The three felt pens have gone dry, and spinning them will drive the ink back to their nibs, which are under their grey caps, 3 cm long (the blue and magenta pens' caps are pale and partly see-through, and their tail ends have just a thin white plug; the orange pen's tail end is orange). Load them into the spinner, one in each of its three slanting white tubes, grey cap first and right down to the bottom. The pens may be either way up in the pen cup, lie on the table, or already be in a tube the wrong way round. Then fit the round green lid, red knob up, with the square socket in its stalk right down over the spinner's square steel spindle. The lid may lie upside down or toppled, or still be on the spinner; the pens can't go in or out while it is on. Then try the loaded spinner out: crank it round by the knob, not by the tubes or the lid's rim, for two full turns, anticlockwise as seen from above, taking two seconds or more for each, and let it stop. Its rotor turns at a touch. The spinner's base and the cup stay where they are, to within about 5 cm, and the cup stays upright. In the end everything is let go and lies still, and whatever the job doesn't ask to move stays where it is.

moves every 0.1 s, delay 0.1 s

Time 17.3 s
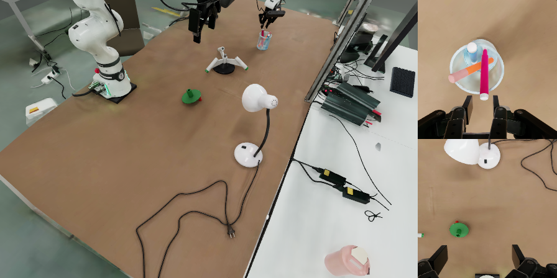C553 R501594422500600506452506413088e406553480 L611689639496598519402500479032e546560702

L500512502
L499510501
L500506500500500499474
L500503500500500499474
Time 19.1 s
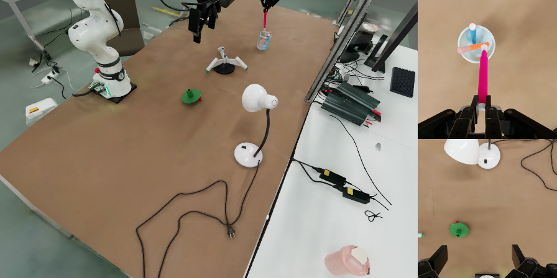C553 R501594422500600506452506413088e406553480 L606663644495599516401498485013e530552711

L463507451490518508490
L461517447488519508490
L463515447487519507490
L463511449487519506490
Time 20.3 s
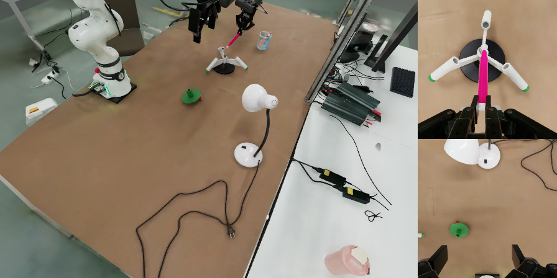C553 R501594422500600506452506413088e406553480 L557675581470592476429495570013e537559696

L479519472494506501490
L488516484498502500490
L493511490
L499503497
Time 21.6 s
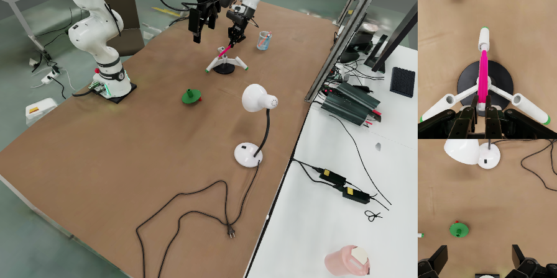C553 R501594422500600506452506413088e406553480 L546688569467590472434499575013e543567685

L494501493504500495490
L490492491509500490490
L485487487512500487490
L484491485511500488490
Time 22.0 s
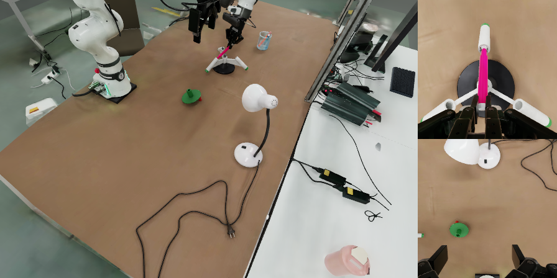C553 R501594422500600506452506413088e406553480 L543687566475595479435500576013e540568682

L483507482506499493490
L481518480
L482523481
L484520482
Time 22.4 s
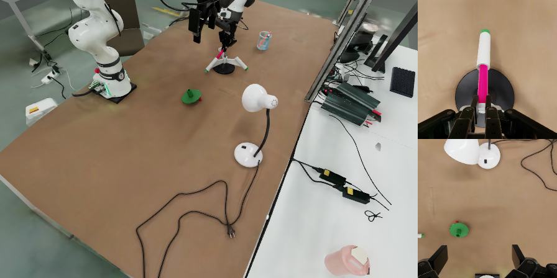C553 R501594422500600506452506413088e406553480 L534690559484598486434500575013e535571674

L488512487
L493508491
L499502497500500500518
L501500499500500500518
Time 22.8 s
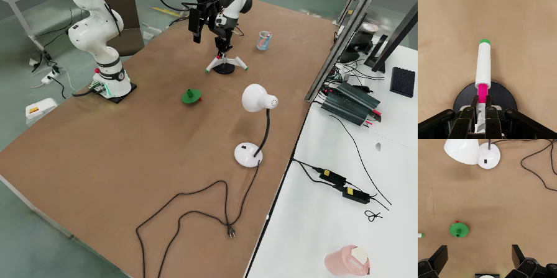C553 R501594422500600506452506413088e406553480 L530695554484598486434500575013e534576669

L500500500500500500517
L500500500500500500509
hold
hold
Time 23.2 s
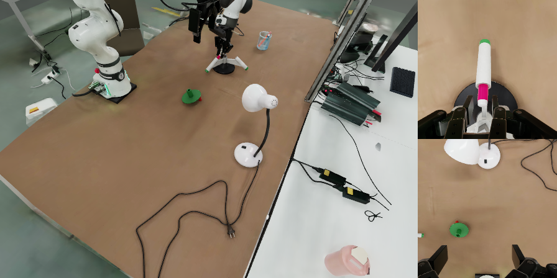C553 R501594422500600506452506413088e406553480 L530695554484598486434500575030e534576670

hold
L502490502
L503480503
L509471509502495501500
L513471514503489502500
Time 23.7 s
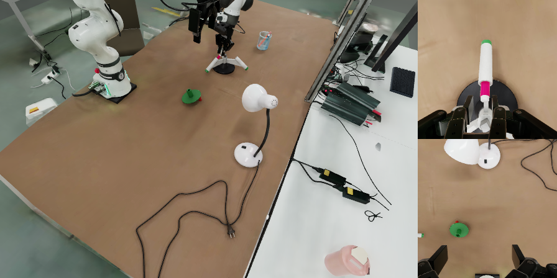C553 R501594422500600506452506413088e406553480 L531690555484598486433500574030e534574672

L520483519504478503500
L523493521505469503500
L525500523506467503500
L525498522505466503500
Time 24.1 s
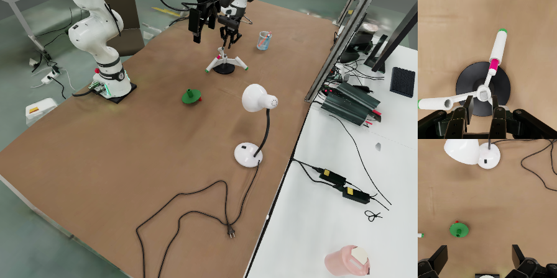C553 R501594422500600506452506413088e406553480 L540684562485598487411493545030e533568678

L526497523505466503500
L526497523505466503500
L525498522505466503500
L525498522505466503500
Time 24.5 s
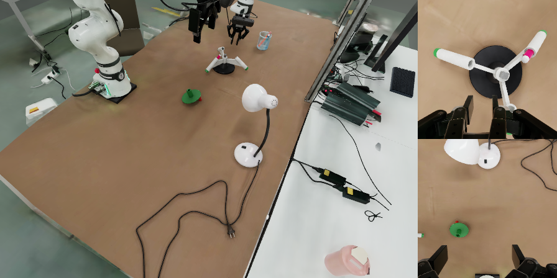C553 R501594422500600506452506413088e406553480 L552683571488599488401487493030e532564683

L525497523505466503500
L525497523504466503500
L525497523504466503500
L525497523504466502500
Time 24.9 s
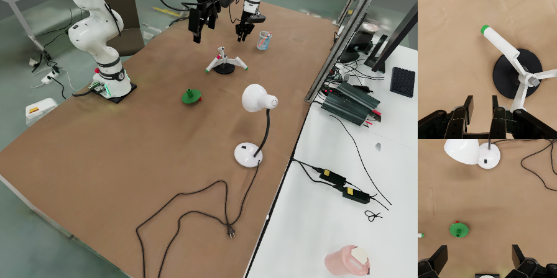C553 R501594422500600506452506413088e406553480 L564682580490599489419485443030e532562687

L525497522504466502500
L525498522504466503500
L525498522504466503500
L526497522503466502500
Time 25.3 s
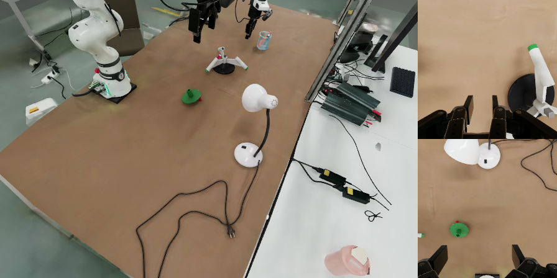C553 R501594422500600506452506413088e406553480 L576682590492599490460488409030e533560690

L525497522503466502500
L525497523503465502500
L526498522503465502500
L525497521503466502500
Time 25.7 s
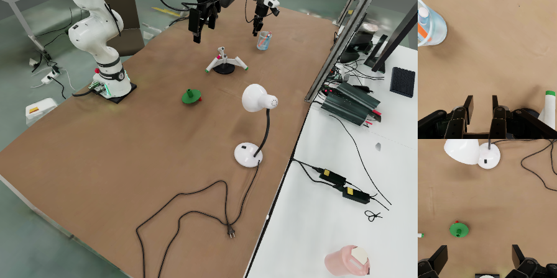C553 R501594422500600506452506413088e406553480 L588681599494599492512492401030e534559693

L525497522502466502500
L526497522502466501500
L525498522502466501500
L525498521502466501500
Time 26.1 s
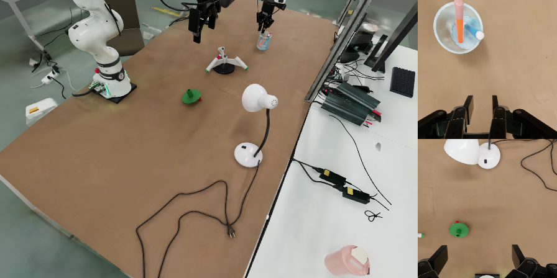C553 R501594422500600506452506413088e406553480 L599680608496600493561497421030e535558695

L526498522502465501500
L527497522501465501500
L524498520501467501500
L522499518501468501500
